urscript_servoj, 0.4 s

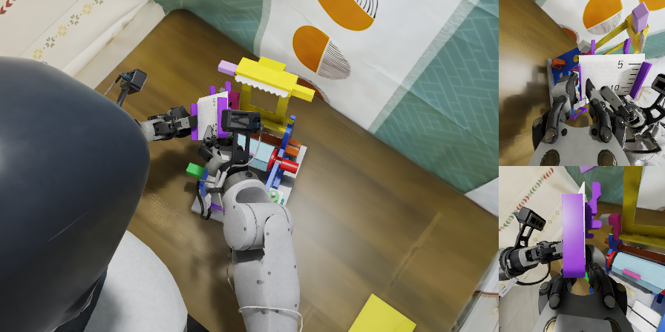R joints -75 -72 54 -113 -41 6 39, 397 78 214, 51 80 -32, 61 -60 -51, 5. L joints 12 -26 29 -127 -44 6 41, 397 131 194, 80 -45 -40, 6 -60 80, 13. Camera 113 -203 1105, 28 19 -94, 55 -83 0
servoj([-1.3133, -1.2538, 0.9399, -1.9809, -0.7166, 0.1036, 0.6881]) # right
rq_move(245) # right
servoj([0.2035, -0.4517, 0.5052, -2.2199, -0.7667, 0.1001, 0.7207]) # left
rq_move(228) # left

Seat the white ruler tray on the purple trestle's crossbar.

servoj([-1.3338, -1.2391, 0.9674, -2.0084, -0.6776, 0.1150, 0.7059]) # right
rq_move(255) # right
servoj([0.2208, -0.3106, 0.5749, -2.3402, -0.6555, 0.0960, 0.7377]) # left
rq_move(230) # left
